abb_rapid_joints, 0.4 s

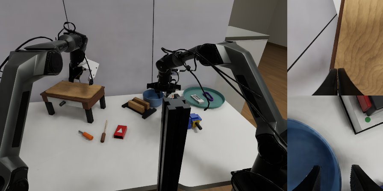R joints 21 135 -103 -22 45 51, 514 -171 52, 36 -12 -92, -29 -96 1, 29. L joints -11 138 -127 23 62 82, 576 246 167, 47 23 -85, -87 26 -41, 0. Camera -224 70 498, 85 -16 -50, -18 -98 0
T_ROB_R: MoveAbsJ [20.9,134.5,-102.8,-22.1,44.9,50.6], vmax, fine, tool0;
T_ROB_R: g_MoveTo 28.9;
T_ROB_L: MoveAbsJ [-11.5,138.3,-127.2,22.6,62.0,82.3], vmax, fine, tool0;
T_ROB_L: g_MoveTo 0.0;

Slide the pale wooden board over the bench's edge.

T_ROB_R: MoveAbsJ [20.9,134.5,-103.1,-22.1,44.9,50.6], vmax, fine, tool0;
T_ROB_R: g_MoveTo 30.2;
T_ROB_L: MoveAbsJ [-12.2,144.1,-135.8,24.7,64.7,87.2], vmax, fine, tool0;
